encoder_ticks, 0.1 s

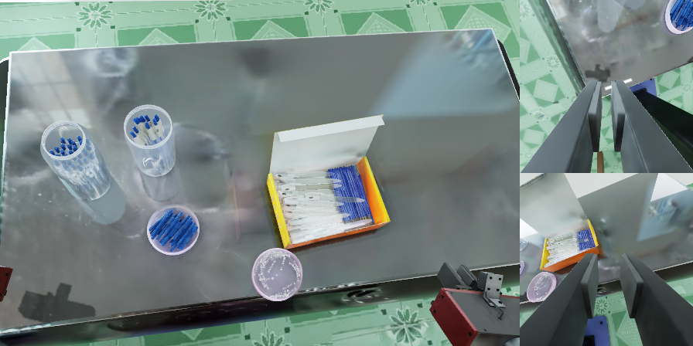R joints 85 -85 63 120 -19 -68 -137, 364 -399 163, 76 2 -65, -16 -96 -22, 21. L joints -113 -96 118 -108 -12 120 -18, 431 307 166, 11 -15 -98, -31 -94 11, 8. Camera 284 1 883, 35 -14 -92, -11 -99 11
3019,1081,2765,3412,1833,1269,484,21,766,957,3392,824,1916,3414,1849,8

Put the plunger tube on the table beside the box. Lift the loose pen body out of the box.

3225,985,2809,3314,1927,1079,589,20,766,927,3460,903,1921,3288,1903,8
